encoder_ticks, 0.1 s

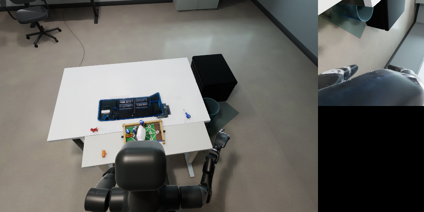R joints -8 -23 -24 3 -89 14 1, 428 -549 128, 71 -39 -59, 59 -13 80, 47, tips -34 81 169, -36 147 180, -33 94 115, -52 94 112, -70 99 108. L joints -28 7 -44 -12 140 -8 -56, 479 92 117, 63 60 -49, 76 -61 23, 31, tips 3 88 165, 5 143 177, 14 99 111, 32 102 111, 50 107 111. Camera -87 -48 1237, 57 -3 -82, -3 -100 2
1962,1788,1779,2085,1031,2208,2059,47,-34,81,169,-36,147,180,-33,94,115,-52,94,112,-70,99,108,1726,2131,1549,1917,3637,1952,1411,31,3,88,165,5,143,177,14,99,111,32,102,111,50,107,111

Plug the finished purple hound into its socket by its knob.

1962,1788,1779,2085,1031,2208,2059,52,-34,82,169,-36,147,180,-33,94,115,-52,94,112,-70,99,108,1727,2133,1542,1927,3639,1962,1413,23,3,88,165,5,143,177,14,99,111,32,102,111,50,107,110
